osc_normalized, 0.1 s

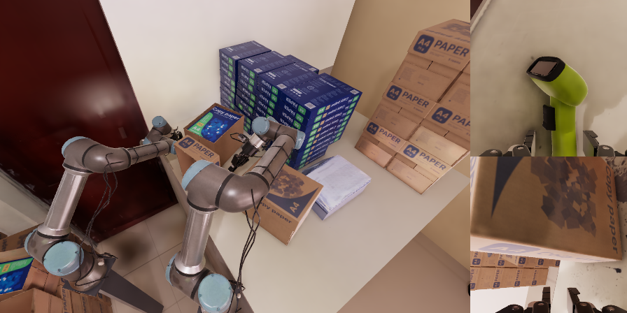R 540 -253 249, -48 56 -68, 61 -34 -72, 20. L 858 197 20, 33 -11 -94, 89 -30 34, 53. Camera -150 -406 1120, 66 13 -74, 19 -98 0

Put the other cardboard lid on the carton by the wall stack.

[0.000, 0.000, 0.000, 0.000, 0.000, 0.000, 0.54, -0.009, 0.002, 0.021, 0.000, 0.000, 0.000, -0.20]
